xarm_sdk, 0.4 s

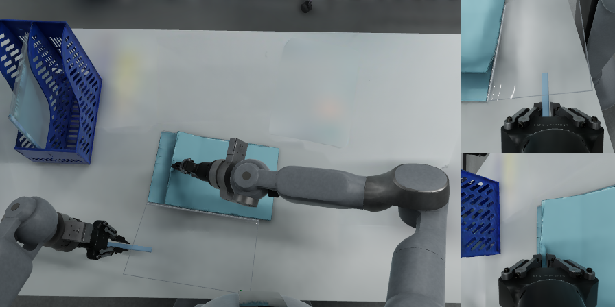R 425 208 49, 28 68 -68, -8 -69 -72, 9. L 204 317 66, -5 -48 -88, -99 10 0, 15. Camera 94 48 1249, 30 1 -96, 3 -100 0
right.set_servo_cartesian([425.0, 208.3, 48.9, -133.6, -7.9, -14.8])
right.set_gripper_position(74)
left.set_servo_cartesian([204.2, 317.5, 65.8, 179.9, -28.7, -95.8])
left.set_gripper_position(126)

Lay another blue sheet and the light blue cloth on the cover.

right.set_servo_cartesian([436.0, 233.5, 39.3, -130.6, -7.8, -16.0])
right.set_gripper_position(0)
left.set_servo_cartesian([204.0, 317.6, 65.7, 180.0, -28.6, -95.8])
left.set_gripper_position(0)
